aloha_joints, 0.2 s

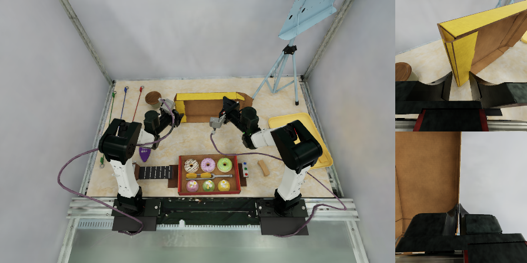R joints 26 104 42 59 -14 -92, 453 -83 180, 77 64 -5, 5 2 100, 3. L joints -13 112 40 63 23 2, 448 138 87, 80 -59 -14, -59 -81 2, 43. Camera -162 0 960, 50 4 -87, 1 -100 -4
[-0.231, 1.955, 0.699, 1.101, 0.402, 0.040, 0.48, 0.448, 1.815, 0.738, 1.032, -0.247, -1.599, 0.03]

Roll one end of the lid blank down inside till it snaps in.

[-0.317, 1.947, 0.680, 1.128, 0.153, -0.007, 0.47, 0.440, 1.804, 0.745, 0.987, -0.268, -1.594, 0.00]
